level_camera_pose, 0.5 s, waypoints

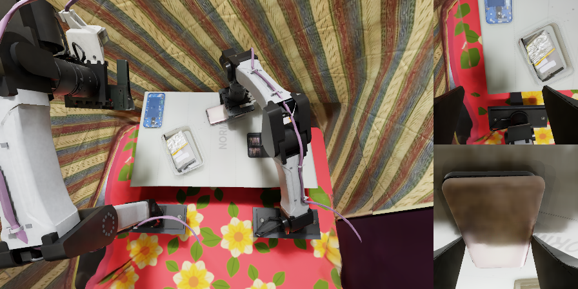R 26 692 365, 0 100 -2, 31 -2 -95, 72. L -261 408 239, 2 88 47, 100 1 -7, 87. Camera 714, -2 95 30, 100 2 0
R506673341500600498531498405072 L435602310502588547600501493087

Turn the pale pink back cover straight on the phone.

R506673342500600498531498405065
